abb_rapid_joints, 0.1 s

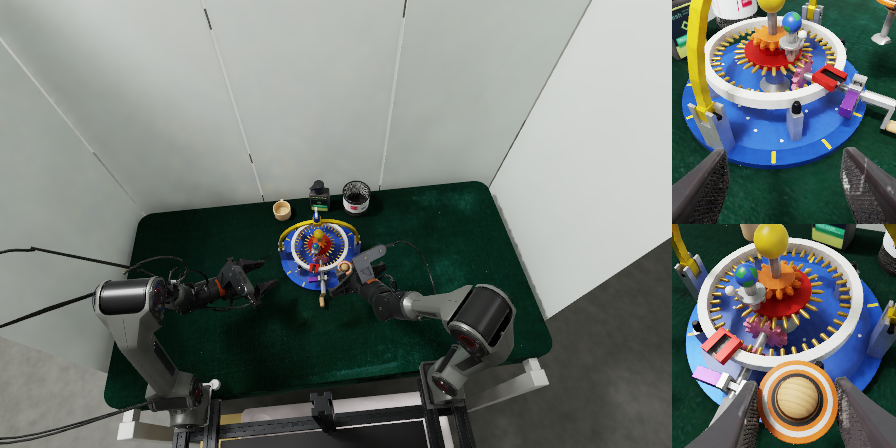R joints 45 90 -26 34 -26 -17, 291 -91 126, 71 37 -60, 42 -90 -6, 42. L joints -1 108 -28 67 -60 -14, 303 129 110, 47 -78 -42, -86 -51 0, 63. Camera -141 -42 1051, 53 -3 -85, -8 -100 -1
T_ROB_R: MoveAbsJ [45.4,90.4,-25.5,34.4,-25.5,-17.1], vmax, fine, tool0;
T_ROB_R: g_MoveTo 42.0;
T_ROB_L: MoveAbsJ [-0.5,107.7,-27.6,66.7,-59.6,-14.2], vmax, fine, tool0;
T_ROB_L: g_MoveTo 63.4;

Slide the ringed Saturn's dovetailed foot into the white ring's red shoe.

T_ROB_R: MoveAbsJ [49.0,94.6,-34.9,20.9,-16.4,-14.4], vmax, fine, tool0;
T_ROB_R: g_MoveTo 31.2;
T_ROB_L: g_MoveTo 64.8;
